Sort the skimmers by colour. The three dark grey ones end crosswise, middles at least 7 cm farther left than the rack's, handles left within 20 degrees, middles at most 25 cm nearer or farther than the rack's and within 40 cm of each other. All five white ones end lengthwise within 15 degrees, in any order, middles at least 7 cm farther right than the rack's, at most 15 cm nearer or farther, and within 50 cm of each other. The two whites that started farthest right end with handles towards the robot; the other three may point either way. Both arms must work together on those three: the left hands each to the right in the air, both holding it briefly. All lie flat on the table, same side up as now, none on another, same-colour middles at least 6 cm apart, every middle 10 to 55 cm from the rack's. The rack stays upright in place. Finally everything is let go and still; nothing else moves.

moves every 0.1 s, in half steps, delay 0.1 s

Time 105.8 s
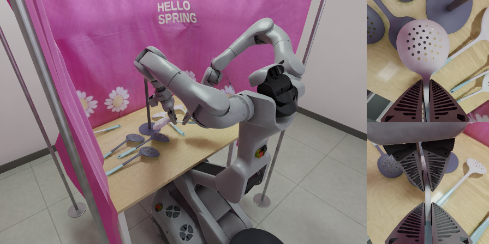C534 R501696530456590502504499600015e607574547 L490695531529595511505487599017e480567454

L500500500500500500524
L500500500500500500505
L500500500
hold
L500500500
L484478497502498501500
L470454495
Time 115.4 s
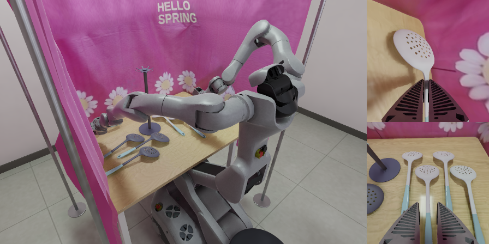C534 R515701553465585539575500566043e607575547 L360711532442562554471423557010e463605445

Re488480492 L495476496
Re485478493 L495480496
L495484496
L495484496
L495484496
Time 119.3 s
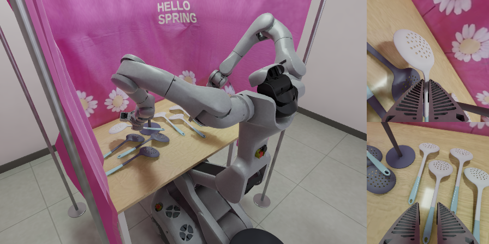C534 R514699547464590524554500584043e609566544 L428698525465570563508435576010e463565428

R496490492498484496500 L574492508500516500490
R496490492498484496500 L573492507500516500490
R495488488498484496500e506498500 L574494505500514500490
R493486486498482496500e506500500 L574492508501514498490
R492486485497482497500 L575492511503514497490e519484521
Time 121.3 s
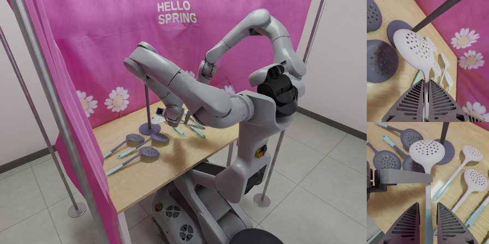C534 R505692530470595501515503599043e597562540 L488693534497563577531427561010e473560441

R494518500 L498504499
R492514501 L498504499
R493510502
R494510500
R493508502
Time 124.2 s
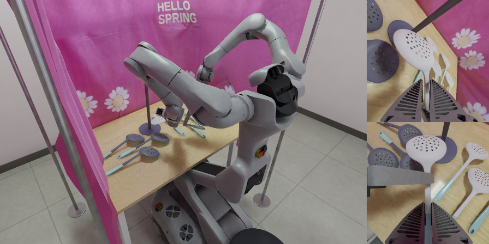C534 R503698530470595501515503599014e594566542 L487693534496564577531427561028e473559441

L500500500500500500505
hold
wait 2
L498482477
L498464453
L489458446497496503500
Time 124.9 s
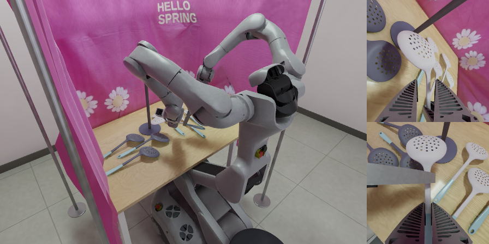C534 R503698530470595501515503599014e594566542 L487692531496564576530428562042e474558439

L479462445498492506500
L467470440495488509500
L480480462498492506500
R507502516500504497490 L465496473496488507500
R515506531500508497490 L445514466492482509500
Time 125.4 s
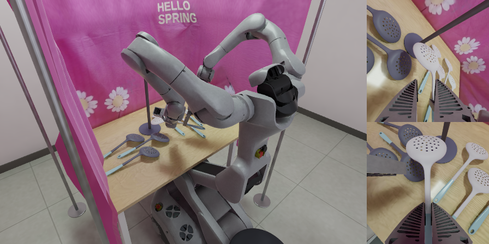C534 R503698531470595501515503599014e594566542 L481685519488566574529431566042e475550431

R520508538498510496490 L440520462490480512500
R513506524497508497490 L464514475494486508500
R517508536498510496490 L469504466495488506500
R528512553497516495490 L458498451495484509500
R532512564498518493490 L449492446495482509500
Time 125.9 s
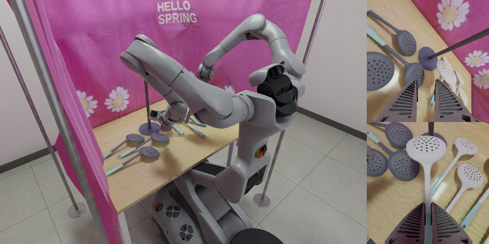C534 R506699540473596503523503597014e596567543 L469688510472569567524437574042e473551431

R522508542498512496490 L469494466498490506500
R523508541498512496490e517520511 L488496487
R531510556498516496490e522524514 L497498497
R534510565498518496490
R535512567498518496490
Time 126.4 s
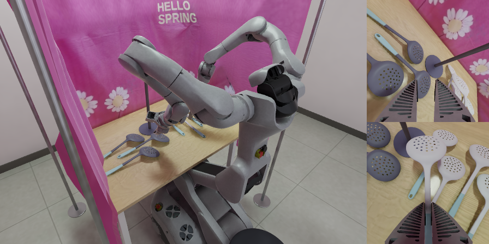C534 R513701553477597505535503594014e600571545 L464687505466568564522439576042e472551429

R536512565500518497490
R536510565500518497490
R536508565500518497490 Le509494508
R536510565500520497490 Le509494508
R536510562498520499490e522526511
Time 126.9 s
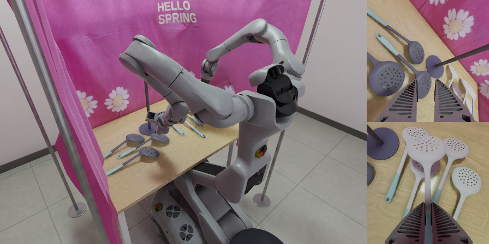C534 R521703570480598509548502588014e603574546 L464687504465569564521439577042e473551430

R538510564500518500490e523530509
R538510566501516498490
R538510566501516498490
R539514565501518498490
R539516565501518498490
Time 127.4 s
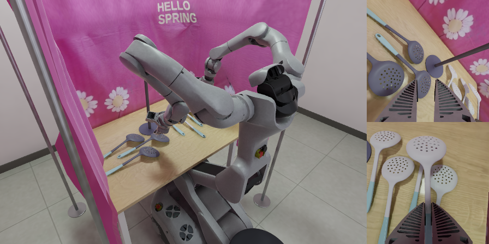C534 R529705587482598513561501579014e607579548 L464687505465569564522439576042e473551430

R538516564501518498490
R538520561500518500490e509536508
R537526558500516500490e508542509
R536528554501514498490
R524520534500510500490
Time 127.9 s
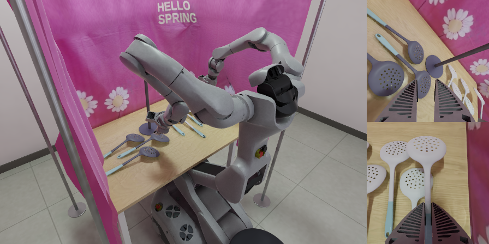C534 R538709603485597517572499570014e609586550 L464687505465569564522439577042e473551430

R513522522500506500490
R511528518500506500490
R510528516
R507522514500504500490 Le508496506
R505518512 Le508496506
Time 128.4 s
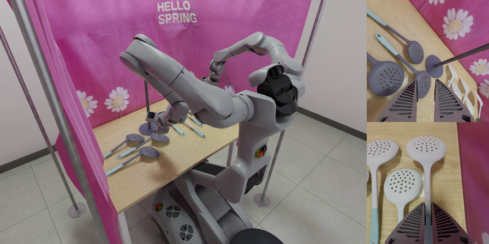C534 R541714608486598517575499566014e608590550 L464687505465569564521439577042e473551430

R502516510
R501512508
R502510507500502500490
R502508507
R500508506502502501490
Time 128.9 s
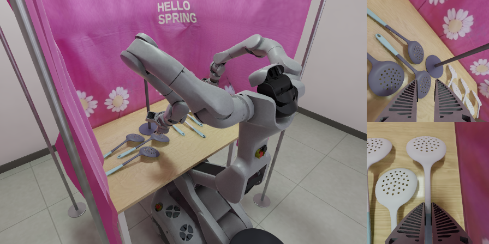C534 R542718611487598518576499565014e607593550 L464687505465569564522439577042e474550431

R500510503
R500508503
R500504500
hold
hold
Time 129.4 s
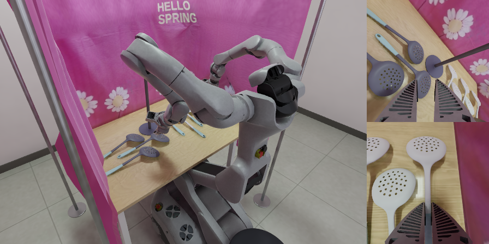C534 R543719611487597518576499564014e607594551 L464687505465568564522439576042e474550431

hold
R499500502500502500531
R499500502500502500531
R500500500500500500525
hold
hold
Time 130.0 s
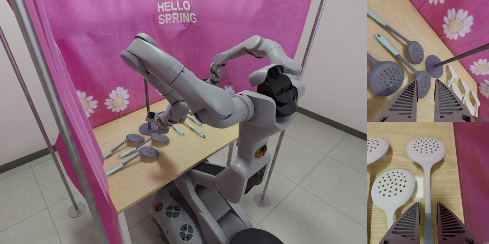C534 R543719611487597518577498564043e607594551 L464687505465569564522439577042e474550431

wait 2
R500478497
R501456496
R495428493501500496500
R488412490502498491500
R464422487509494484500
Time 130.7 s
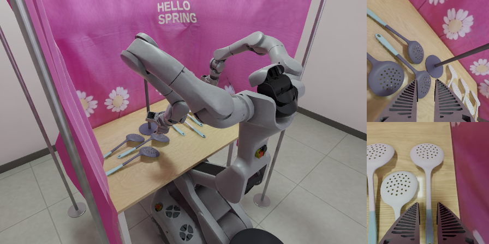C534 R542709610489598519577497564043e606589550 L464687505465569564522439577042e474550431

R442438485512492476500e417490487
R445454485507492485500e435498490
R467472483502494494500
R487484491
R493490496
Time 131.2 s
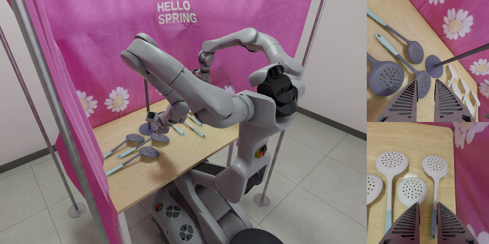C534 R532697607498597525572484567043e595585548 L464687505465569564522439577042e474550431

R498498496
R500498497
hold
hold
hold
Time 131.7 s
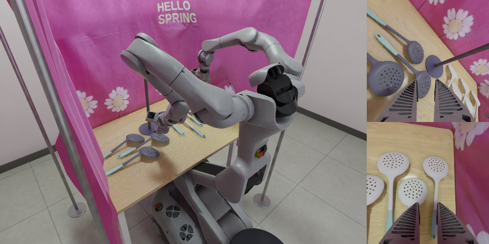C534 R532696607498597525572484568043e595584548 L464687505465569564522439577042e474550431

hold
hold
hold
hold
hold
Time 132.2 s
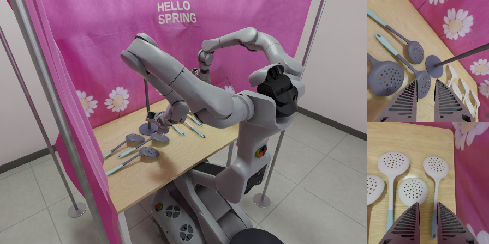C534 R532696607498597525572484568043e595584548 L464687505465569564522439577042e474550431

hold
hold
hold
hold
hold
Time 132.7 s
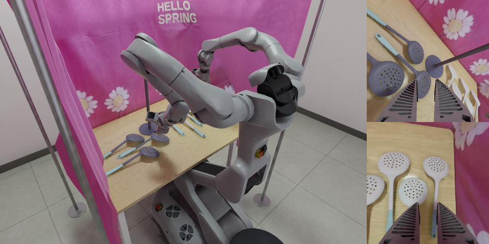C534 R532696607498597525572484568043e595584548 L464687505465569564522439577042e474550431

done
